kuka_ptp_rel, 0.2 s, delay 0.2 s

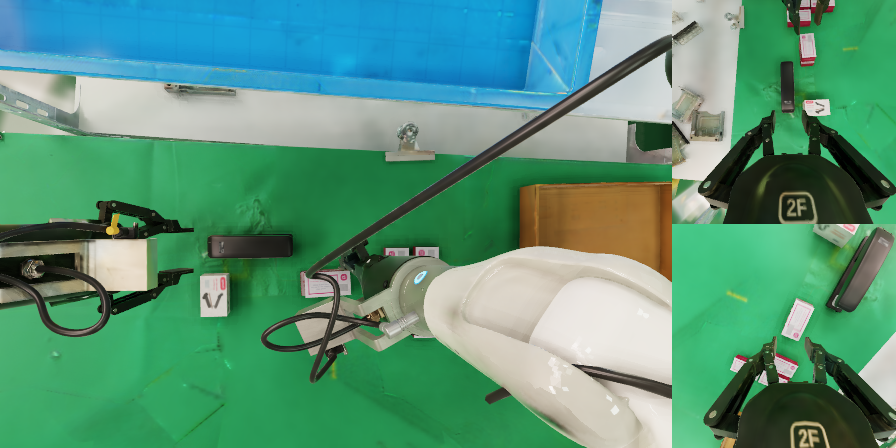R joints 114 -72 -100 69 -83 -70 24, 376 -92 52, -8 15 -99, 91 42 -1, 49. L joints -107 54 82 -43 66 79 0, 430 132 95, -1 -53 -85, -100 1 0, 46. Camera 467 -11 679, -1 -9 -100, -2 -100 9

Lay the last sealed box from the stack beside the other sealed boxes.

R: PTP_REL {A1 0.51, A2 -0.08, A3 -0.61, A4 2.79, A5 -1.43, A6 1.02, A7 7.86}
R: GRIP(50.3)
L: GRIP(46.6)
